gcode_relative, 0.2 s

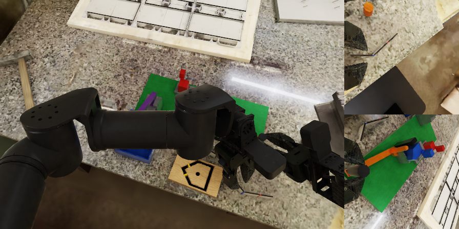R 482 -133 93, 52 53 -67, 72 -70 0, 22. L 354 -96 72, -28 -35 -89, -79 62 1, 24. Camera 168 42 796, 41 12 -90, 27 -96 0

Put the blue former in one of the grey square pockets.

T1 G91 G1 X0.0 Y0.0 Z0.0 A0.0 B0.0 C0.0 S0.0
T2 G91 G1 X18.4 Y19.4 Z34.0 A-3.4 B1.6 C4.1 S36.5
